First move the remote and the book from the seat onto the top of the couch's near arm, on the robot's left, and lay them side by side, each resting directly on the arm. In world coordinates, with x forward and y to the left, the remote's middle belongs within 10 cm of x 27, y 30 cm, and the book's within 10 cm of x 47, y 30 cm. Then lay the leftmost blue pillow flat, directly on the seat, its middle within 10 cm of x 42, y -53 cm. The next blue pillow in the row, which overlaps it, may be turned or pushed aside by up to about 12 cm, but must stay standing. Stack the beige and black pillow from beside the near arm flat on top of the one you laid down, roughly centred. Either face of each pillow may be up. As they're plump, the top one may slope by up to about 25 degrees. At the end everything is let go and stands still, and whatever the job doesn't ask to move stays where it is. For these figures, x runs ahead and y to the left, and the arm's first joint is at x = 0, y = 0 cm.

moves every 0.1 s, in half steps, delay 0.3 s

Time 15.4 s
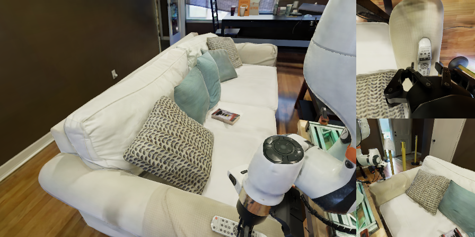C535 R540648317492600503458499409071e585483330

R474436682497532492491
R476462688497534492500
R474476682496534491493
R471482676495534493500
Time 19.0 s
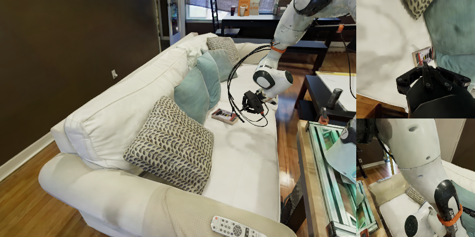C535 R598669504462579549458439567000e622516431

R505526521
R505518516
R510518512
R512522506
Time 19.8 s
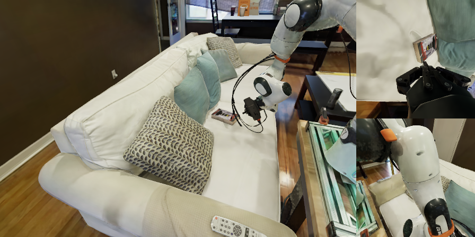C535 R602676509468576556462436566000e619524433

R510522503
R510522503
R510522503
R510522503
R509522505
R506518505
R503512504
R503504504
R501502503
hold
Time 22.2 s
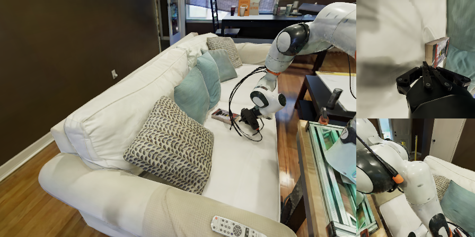C535 R598695515461575553451434558000e618545434

R467512537
R467512539
R466510541
R464510540
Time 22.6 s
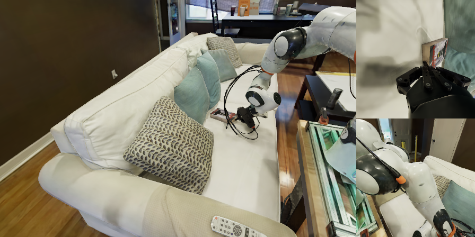C535 R593695519461576552451435557000e616549433

R464510540
R466510541
R460508543
R467506535
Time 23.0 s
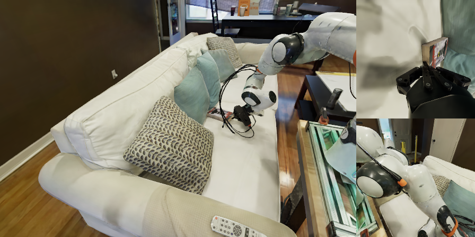C535 R589696524461576551450435558000e615554432

R468506527
R474504520
R477502515
R478502513
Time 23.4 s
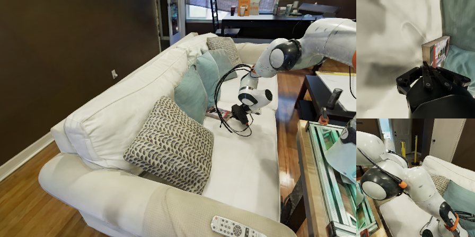C535 R587697527462577551450436559000e613558431

R478500511
R477500511
R477500511
R477498511
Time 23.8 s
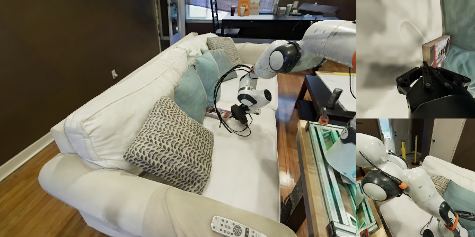C535 R587697528462577551450436559000e613560431

R478482513496502495514
R477464515493502487500
R473446513498500486522
R469432513505498487514
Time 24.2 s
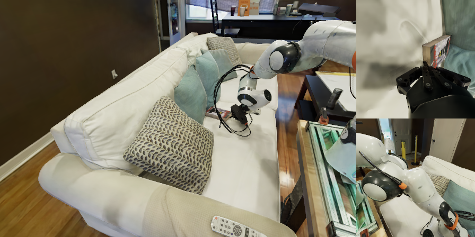C535 R587697528462577551450437559002e612559430

R464424518513496493521
R463418519519492498515
R456416525525488504512
R445414528529484510505
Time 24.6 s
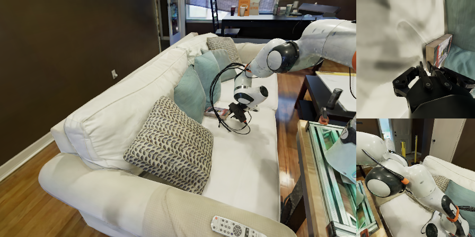C535 R586693529470580551444441559028e609557430

R437416531530482515507
R429418533531480518500
R422420534536478523505
R416420538538476526500
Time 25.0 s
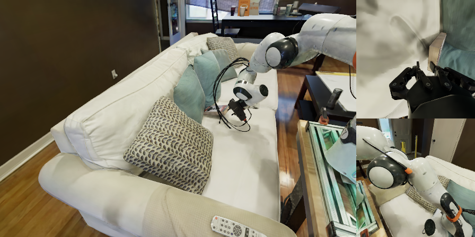C535 R586686532469574559442436550041e607552430

R407424540543472531508
R403428540545470534505
R412444527535476529500
R429464511521484520500e515502506
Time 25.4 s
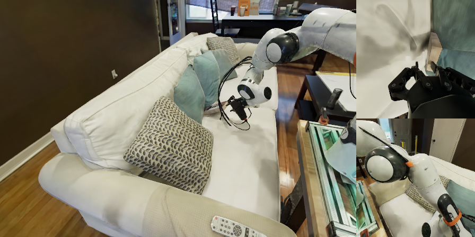C535 R582679537458561567443425534048e607548431

R446484499511490510500
R459494492504494506500
R466498492502496505500
R471502490
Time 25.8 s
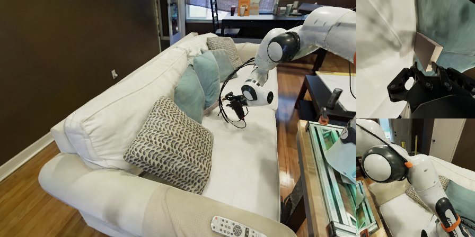C535 R575673541447547571449416518052e609547431

R474504489
R476504490
R479504489
R479504489
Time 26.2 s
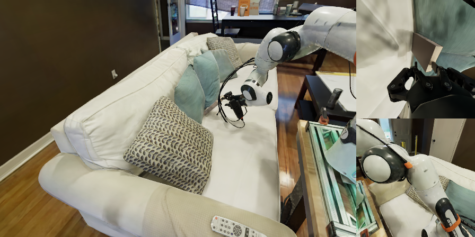C535 R574672541446546571450415517052e609547431

R465492493508498511511
R450480497515498519511
R443472498519500525518
R452470502519502525509e537508512
R470484510501508507505e529498510
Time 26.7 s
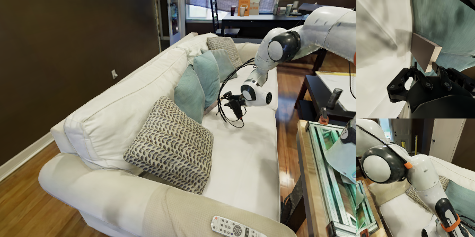C535 R570670541444542572453413514062e609547431

R485494517483512489500
R494506524468516475485
R491512522460518468488
R490514515456518468481
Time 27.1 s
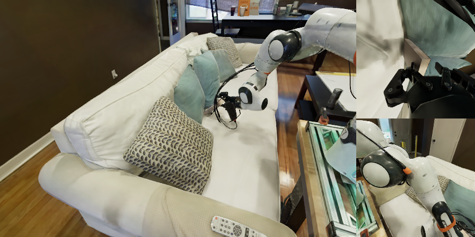C535 R564670541444537574457410513068e609548431

R492522512454518467489
R496522512468514479460
R505518516483512489460e494580481
R514514521494512495460
